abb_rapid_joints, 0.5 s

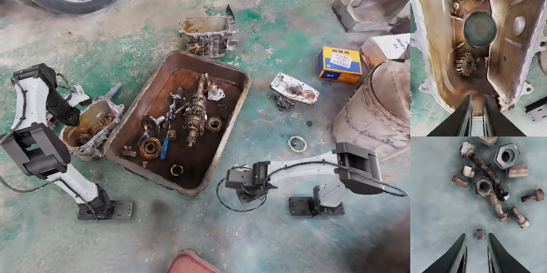R joints 80 94 51 -45 0 60, 44 -139 23, 1 3 -100, 34 -94 -2, 23. L joints 21 100 94 -84 0 56, 293 509 179, 0 0 -100, -59 -81 1, 14. Camera -170 23 928, 47 0 -88, -2 -100 0
T_ROB_R: MoveAbsJ [80.4,94.2,50.6,-45.1,0.1,60.4], vmax, fine, tool0;
T_ROB_R: g_MoveTo 23.4;
T_ROB_L: MoveAbsJ [20.6,99.6,93.7,-84.4,0.3,56.5], vmax, fine, tool0;
T_ROB_L: g_MoveTo 14.1;

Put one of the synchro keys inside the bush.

T_ROB_R: MoveAbsJ [80.3,97.1,50.9,-44.8,0.0,60.3], vmax, fine, tool0;
T_ROB_R: g_MoveTo 22.2;
T_ROB_L: g_MoveTo 13.6;
